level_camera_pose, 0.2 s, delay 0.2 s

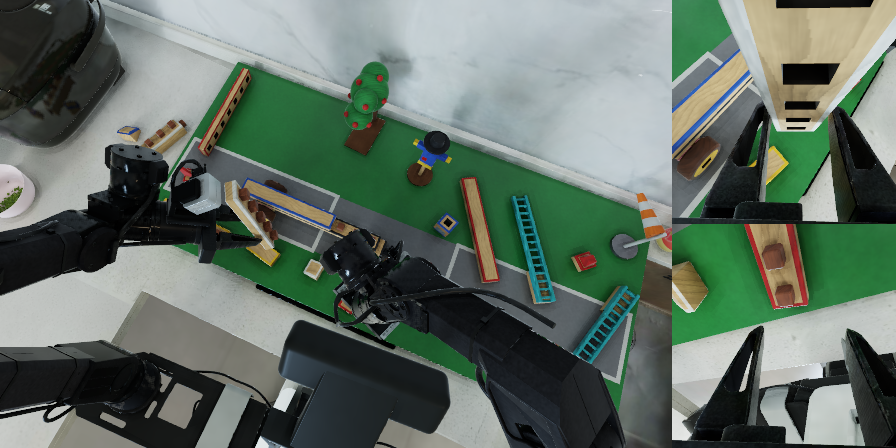R 41 641 40, -13 99 0, 69 10 -72, 49. L -131 542 155, 87 48 6, 18 -20 -96, 31. Camera 740, 0 96 29, 100 0 0
R510660260487599500569510428049 L467636289587548506518480404031

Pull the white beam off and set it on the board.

R514656257475597499555514418050 L479636284594535494500483401000
